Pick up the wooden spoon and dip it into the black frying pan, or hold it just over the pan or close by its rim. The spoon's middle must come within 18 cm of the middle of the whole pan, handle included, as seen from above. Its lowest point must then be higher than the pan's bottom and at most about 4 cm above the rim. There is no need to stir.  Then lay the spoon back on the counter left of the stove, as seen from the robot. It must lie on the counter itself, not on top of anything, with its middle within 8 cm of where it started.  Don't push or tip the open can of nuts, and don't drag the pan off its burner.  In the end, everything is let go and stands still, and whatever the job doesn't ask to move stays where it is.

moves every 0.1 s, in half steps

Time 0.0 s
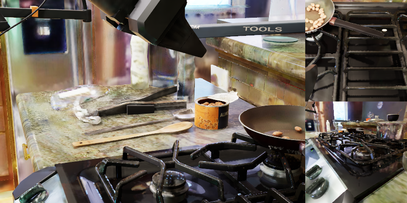C517 R512526392575562524532498405086

R502500504
R508506520502498504500
R514510542503498510500
R520514564503496512500
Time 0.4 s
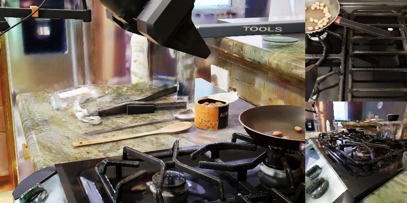C517 R514527398572565526534500406086

R523520585503496517500
R523530605503496520500
R516538625502496521500
R507550641501496523500
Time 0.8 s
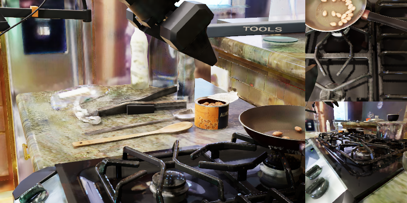C517 R518534420562574528536506407086

R494560656499496522500
R477574666496496522500
R459584670493494520500
R440594669493496517500
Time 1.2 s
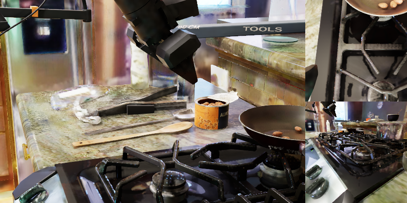C517 R512550453549583527538508408086

R422602660489496515500
R407604650489496512500
R397604633489496509500
R391600614491498506500
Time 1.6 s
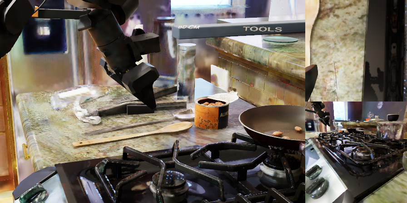C517 R493571482543588522540503408086

R395594592492498504500
R404584572493496503500
R417568554494496501500
R439552537
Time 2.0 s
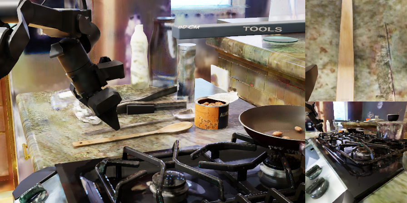C517 R475587495541589519542499409086

R463530520
R487512508
hold
hold
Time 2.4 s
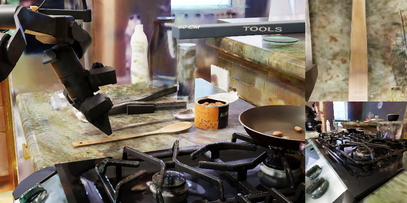C517 R472590497541589518542499409086

hold
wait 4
R499504502498500499460
R499506502498500499460
R498508503500500500473
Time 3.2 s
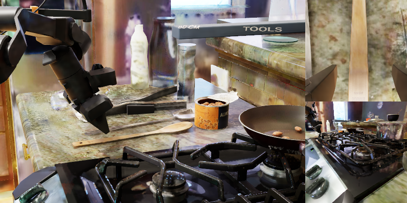C517 R472591497542589518542498409042

R499508502500500500494
R499504502500500500509
R500506500
R499506502
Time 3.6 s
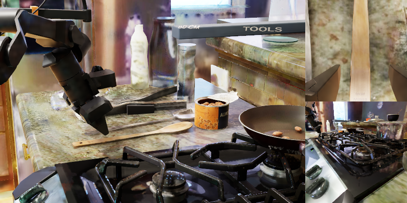C517 R472592498542589518542498409044

R498508503
R500510503
R499506502
R499506502
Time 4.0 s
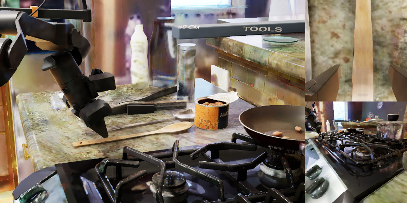C517 R471594498542589518542498409044

R500508503
R500508503500502500500
R500508503
R502504501
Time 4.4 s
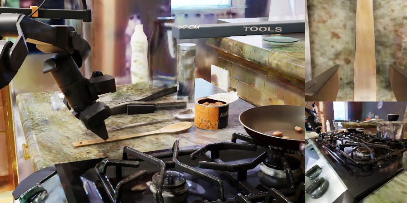C517 R471595498542589517541498409044

R500506500
R503508500
R502508501
R502508501
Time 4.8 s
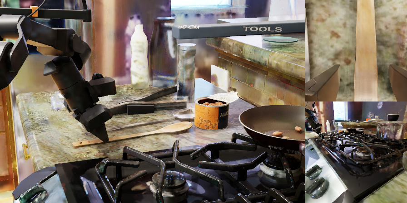C517 R472597499542589517541498409044

R503506500
R503506500
R502508501
R503510500
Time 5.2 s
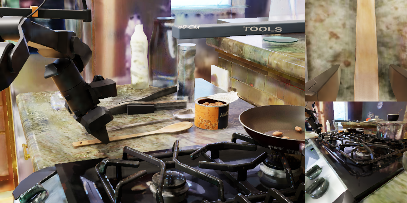C517 R472598499542589518541499409044

R502508501
R500500500
R500500500
R500504500
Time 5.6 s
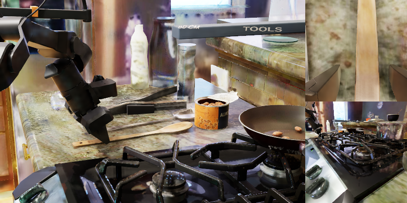C517 R472598499542589518541499409044

hold
R500502500
R500500497
R500498497500500500460
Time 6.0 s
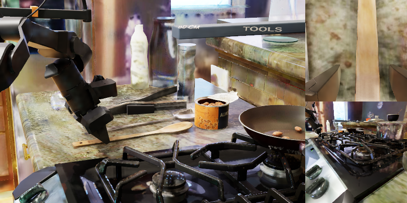C517 R472598499542589518541499409037

R500500500500500500460
R501502498500500500470
R500500500500500500483
R500502500500500500483
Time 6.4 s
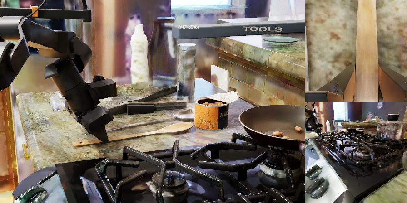C517 R472598499542589518541499409018

R500500500500500500483
R495478496
R490456497502500501490
R504422481504498498490
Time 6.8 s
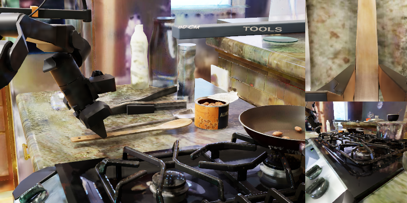C517 R471593498542589518541499409018

R515398466506494495490
R522392452507494493490
R520398448506494492490
R515404442505494494490
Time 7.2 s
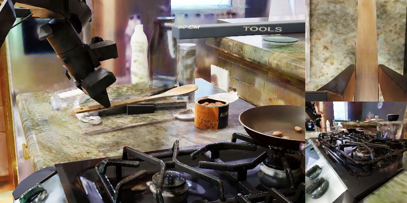C517 R475572489544587523545501411018

R514406439506494492490
R512412432504494491490
R510418428504494491490
R505450455502498494490
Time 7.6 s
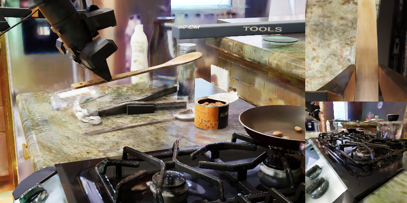C517 R477555476548583528549501413018

R502482484
hold
hold
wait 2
R510500497499498502490
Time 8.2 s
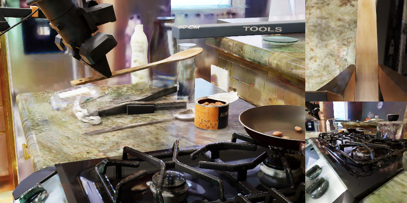C517 R477554475548583527549500413018

R538506485493498503490
R575512468487498508490
R607516447482498512490
R627520426481498516490
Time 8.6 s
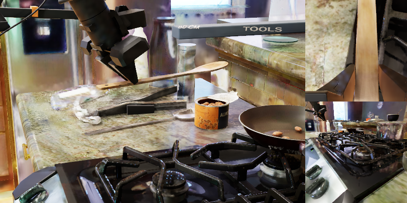C517 R493556467542588520550496413018

R634520407483496517490
R631520393486496519490
R623516384489494519490
R605514385494494518490
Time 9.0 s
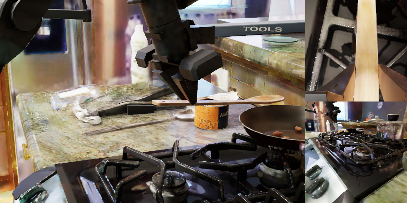C517 R519560445529595513553495415018

R585512396498496516490
R560510420501498513490
R533506450500498507490
R511502481
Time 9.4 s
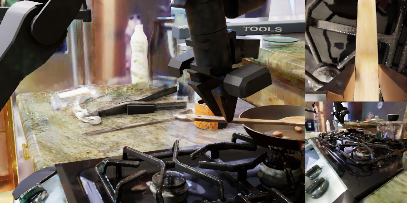C517 R530562431522597513554499416018

hold
hold
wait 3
R496498509
R478496534501502496490
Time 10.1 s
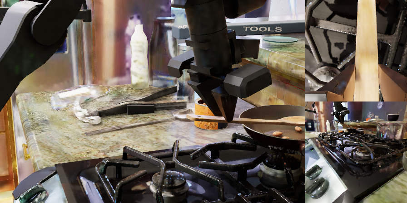C517 R529562432522597513555499416018

R454492568500502490490
R426492597501504486490
R403488610503504482490
R385486615507506480490
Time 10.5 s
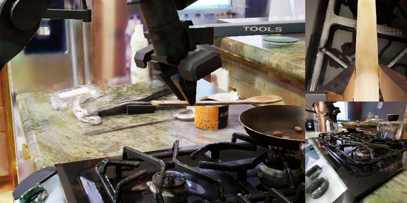C517 R513560452532594514553494415018

R373482611511506481490
R364482600516504482490
R369480583519504484490
R383484564519504487490
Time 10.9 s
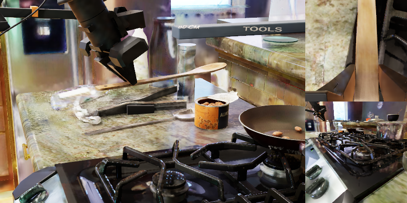C517 R487556471544587523550497413018

R409488541517504490490
R444490524510502493490
R480496508
hold
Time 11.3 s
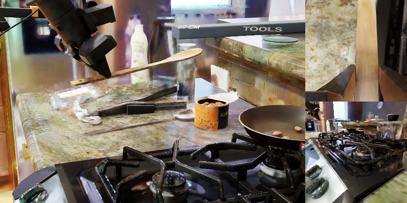C517 R477554475549583527549500413018

hold
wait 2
R499508509
R496534529498502503490
R488570555497506508490
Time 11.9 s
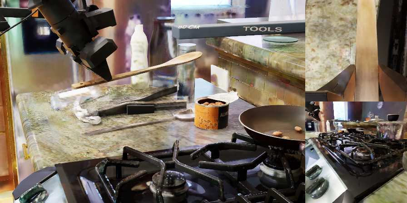C517 R477558479548584526548500412018

R480602572496506509490
R473624575494508508490
R470632572494508508490
R470628559495508506490
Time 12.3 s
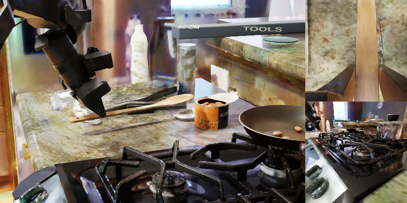C517 R471583493544587520543499410018

R472606542496506505490
R481568523
R493526510
R500506503
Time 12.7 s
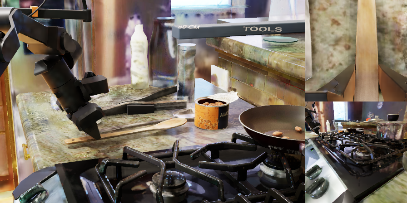C517 R468595497543588518541499409018

hold
hold
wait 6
R500510500498500503490
R503520500
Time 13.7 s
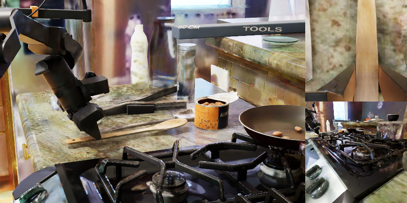C517 R468596497543589518541498409018

R504514501499500502521
R503508500499500502521
R500502500499500502520
hold
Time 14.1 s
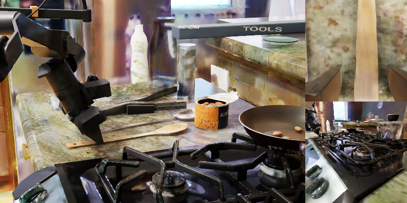C517 R469597497542589517541498409039

hold
hold
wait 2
R492476497
R484450496
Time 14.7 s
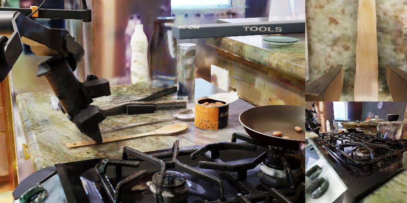C517 R468595497542589516541497409038

R487428488504500501540
R492424477506502502540
R495424472508502503534
R492426470508500503513
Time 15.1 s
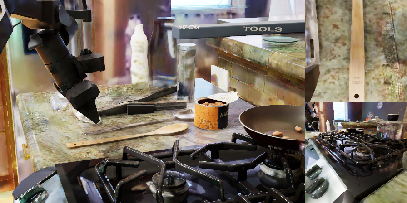C517 R466580493541589520541502409083

R496456482
R499486494
hold
hold
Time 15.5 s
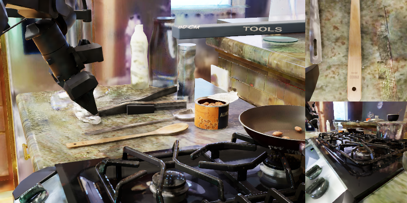C517 R465576491540589521541503409084

hold
hold
hold
hold
